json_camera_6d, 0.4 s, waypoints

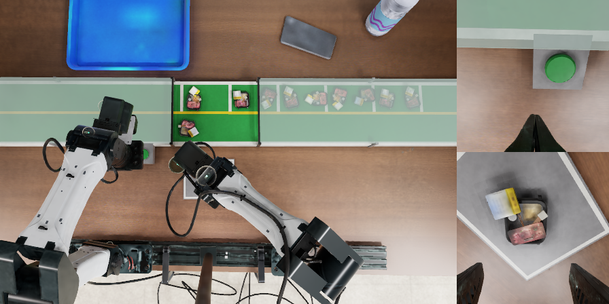R -26 81 935, -2 13 99, 63 -77 11, 60. L -245 19 907, -2 15 99, 100 0 2, 0. Camera 998, 2 -12 -99
{"right": {"position": [-0.026, 0.081, 0.935], "rotation": [-0.780, -0.622, 0.067, 0.626, -0.772, 0.109], "gripper": 0.060}, "left": {"position": [-0.245, 0.019, 0.907], "rotation": [-0.006, -0.989, 0.146, 1.000, -0.002, 0.024], "gripper": 0.000}}

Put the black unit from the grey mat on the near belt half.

{"right": {"position": [-0.030, 0.084, 0.943], "rotation": [-0.777, -0.625, 0.078, 0.630, -0.770, 0.106], "gripper": 0.060}, "left": {"position": [-0.248, 0.019, 0.906], "rotation": [0.002, -0.989, 0.148, 1.000, 0.005, 0.022], "gripper": 0.000}}
